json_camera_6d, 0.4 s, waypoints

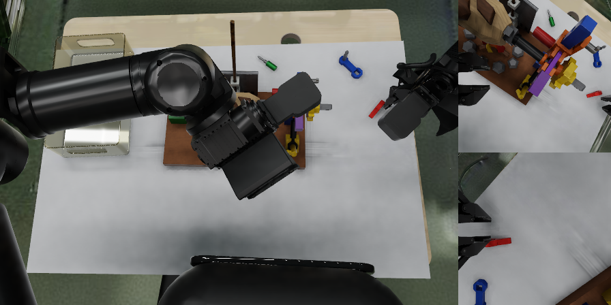R 343 -94 824, -7 18 98, -71 -70 8, 18. L 49 -8 715, 25 6 97, 53 82 -19, 20. Camera 821, -6 -29 -96
{"right": {"position": [0.343, -0.094, 0.824], "rotation": [-0.700, 0.691, -0.180, -0.710, -0.700, 0.078], "gripper": 0.018}, "left": {"position": [0.049, -0.008, 0.715], "rotation": [0.810, -0.562, -0.170, 0.532, 0.825, -0.190], "gripper": 0.020}}

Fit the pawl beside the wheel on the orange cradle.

{"right": {"position": [0.335, -0.106, 0.820], "rotation": [-0.695, 0.699, -0.169, -0.717, -0.655, 0.238], "gripper": 0.019}, "left": {"position": [0.049, -0.008, 0.716], "rotation": [0.810, -0.561, -0.169, 0.532, 0.825, -0.191], "gripper": 0.021}}
